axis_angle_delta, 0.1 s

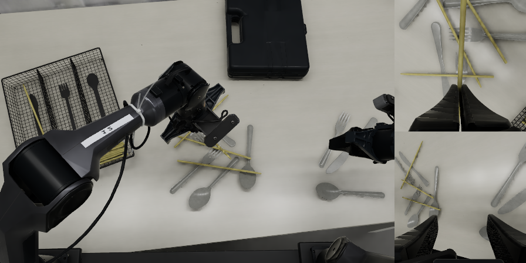R 234 -331 145, 24 49 -84, -5 -85 -52, 59. L 308 -19 109, 11 -11 -99, -65 75 -15, 4. Camera -2 0 849, 37 -3 -93, -3 -100 2

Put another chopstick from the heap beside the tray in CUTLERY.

right position: 0.0 0.0 0.0; rotation: 0.41 -0.54 -0.74 0.1; gripper: 6.0
left position: -0.6 4.3 -0.4; rotation: -0.02 0.20 0.98 10.8; gripper: 0.0
